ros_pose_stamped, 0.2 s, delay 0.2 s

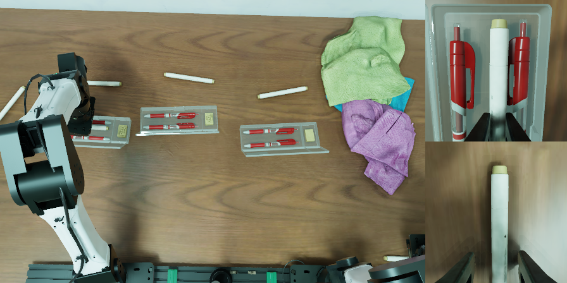R 54 -474 17, 0 -25 -97, -100 2 0, 32. L 380 379 23, 1 27 -96, 100 -4 0, 12. Camera 37 40 930, 32 -2 -95, 1 -100 2
right_pose: {position: {x: 0.0539, y: -0.4743, z: 0.0170}, orientation: {x: 0.693, y: -0.710, z: 0.090, w: 0.088}}
right_gripper: {position: 0.0323}
left_pose: {position: {x: 0.3802, y: 0.3786, z: 0.0229}, orientation: {x: -0.716, y: -0.685, z: -0.099, w: 0.093}}
left_gripper: {position: 0.0120}

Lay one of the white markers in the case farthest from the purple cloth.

right_pose: {position: {x: 0.0538, y: -0.4734, z: 0.0150}, orientation: {x: 0.695, y: -0.709, z: 0.085, w: 0.086}}
right_gripper: {position: 0.0315}
left_pose: {position: {x: 0.3851, y: 0.3752, z: 0.0199}, orientation: {x: -0.714, y: -0.688, z: -0.098, w: 0.085}}
left_gripper: {position: 0.0000}
